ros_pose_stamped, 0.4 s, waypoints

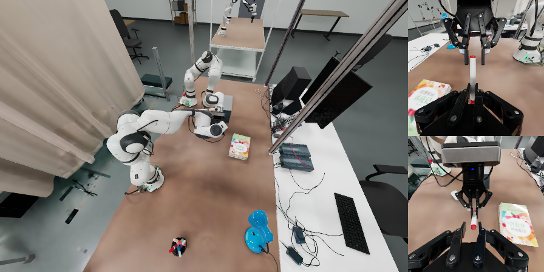R 415 -94 266, -6 57 -82, 100 10 0, 37. L 414 -42 213, 8 -81 -58, -99 -10 0, 15. Camera 477 -759 1137, -14 57 -81, 97 24 0
right_pose: {position: {x: 0.4146, y: -0.0936, z: 0.2658}, orientation: {x: -0.641, y: -0.707, z: -0.200, w: 0.223}}
right_gripper: {position: 0.0370}
left_pose: {position: {x: 0.4140, y: -0.0421, z: 0.2134}, orientation: {x: 0.659, y: -0.595, z: 0.340, w: 0.309}}
left_gripper: {position: 0.0148}

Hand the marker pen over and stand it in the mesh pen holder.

right_pose: {position: {x: 0.4163, y: -0.0937, z: 0.2651}, orientation: {x: -0.641, y: -0.706, z: -0.202, w: 0.222}}
right_gripper: {position: 0.0003}
left_pose: {position: {x: 0.4138, y: -0.0426, z: 0.2125}, orientation: {x: 0.659, y: -0.595, z: 0.340, w: 0.311}}
left_gripper: {position: 0.0001}
